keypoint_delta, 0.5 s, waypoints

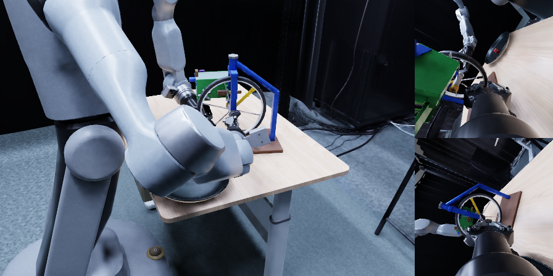R 82 507 990, 9 21 97, 32 92 -23, 0. L 21 582 1056, 50 28 -82, -54 84 -4, 14. Camera 628, 0 49 87, 100 1 0

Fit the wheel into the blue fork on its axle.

R488498500501499499501499499 L500500500508488500492512499
